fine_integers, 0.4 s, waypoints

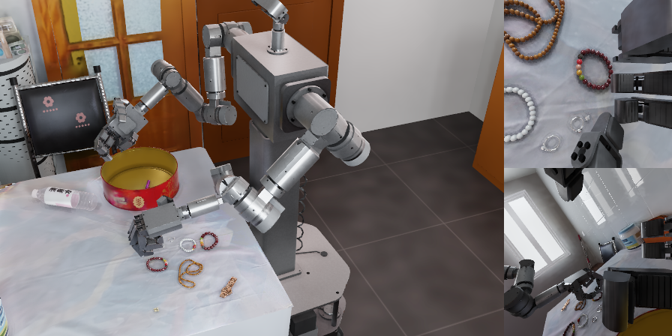R 491 -168 270, 26 94 23, -42 -11 90, 95, tips -59 -41 149, -89 -149 147, -66 -170 144, -5 -90 64. L 485 131 43, -6 -21 -97, 93 35 -13, 1, tips -58 99 108, -54 105 105, -29 126 115, -11 105 32. Base. Camera 754 1520 1271, -33 -76 -56, -92 40 0
49070,-16849,27025,-1040,16793,20209,9544,-5901,-4148,14897,-8879,-14907,14704,-6559,-17029,14434,-548,-8980,6388,48462,13124,4270,17268,25156,-3245,145,-5761,9946,10834,-5377,10491,10508,-2865,12598,11544,-1119,10476,3171,0,0,0

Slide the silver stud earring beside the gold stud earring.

49059,-16903,27033,-977,16764,20290,9946,-5878,-4199,14876,-8799,-14782,14691,-6477,-16895,14430,-549,-8977,6379,47912,10634,4270,17268,25156,-3245,219,-5799,9957,10836,-5373,10474,10492,-2846,12538,11507,-1104,10473,3219,-13,53,-8
